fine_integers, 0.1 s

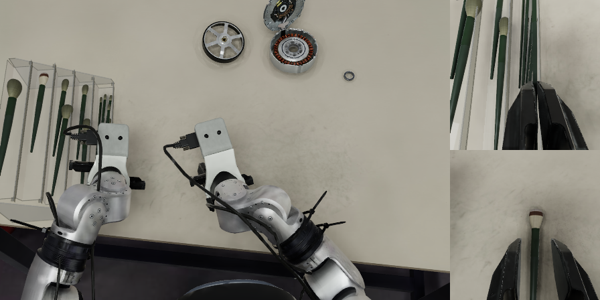R 363 20 58, 73 20 -66, 24 -97 -3, 27. L 382 200 61, 70 20 -68, -1 -96 -29, 3. Camera 0 4 849, 44 -1 -90, -7 -100 -2
36252,1994,5832,-27346,-3159,-12383,2722,38228,20048,6089,-26510,1730,-10898,317

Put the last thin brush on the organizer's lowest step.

36376,1853,5417,-27793,-3183,-12350,2814,38441,20825,6057,-26162,1567,-10657,0
